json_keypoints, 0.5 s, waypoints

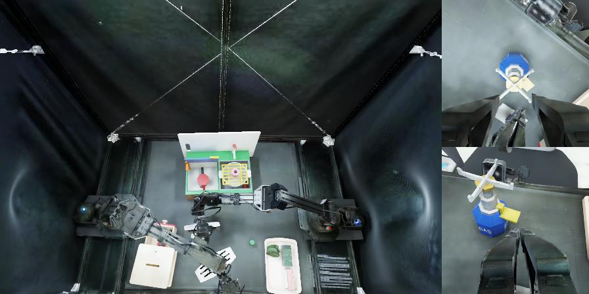R -144 68 76, -89 -9 -44, -14 99 8, 0. L -196 22 142, 0 1 -100, -56 83 1, 38. Camera -219 17 1239, 44 -1 -90, 1 -100 2
{"right": {"points": [-37.0, 78.6, 129.2, -142.8, 57.8, 75.7, -145.5, 77.6, 77.2]}, "left": {"points": [-197.0, 20.5, 262.2, -212.5, 45.8, 142.5, -180.3, -1.9, 142.1]}}

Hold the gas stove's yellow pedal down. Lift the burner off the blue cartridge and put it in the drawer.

{"right": {"points": [-53.6, 75.8, 117.2, -160.9, 54.7, 66.8, -163.6, 74.5, 68.2]}, "left": {"points": [-196.9, 22.1, 268.3, -213.5, 45.1, 148.2, -181.2, -2.8, 148.4]}}
